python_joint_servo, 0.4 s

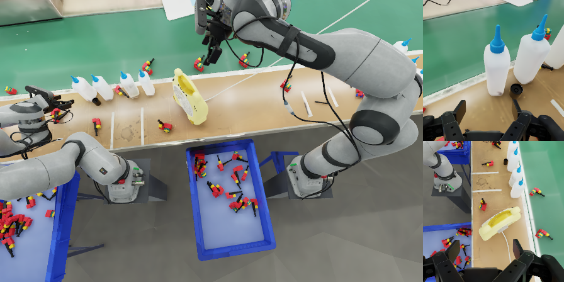R joints 31 -5 19 -96 19 108 -46, 334 34 523, -2 42 -91, 100 3 -1, 89. L joints -42 -39 99 -149 -19 162 101, 391 793 133, 66 -26 -70, -37 -93 0, 78. Camera -221 25 1179, 32 -1 -95, -3 -100 0
right.servo_j([0.537, -0.091, 0.326, -1.668, 0.328, 1.881, -0.794])
right.gripper.move(0.089)
left.servo_j([-0.742, -0.677, 1.730, -2.598, -0.335, 2.827, 1.761])
left.gripper.move(0.078)

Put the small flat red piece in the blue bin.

left.servo_j([-0.850, -0.412, 1.857, -2.471, -0.188, 2.652, 1.678])
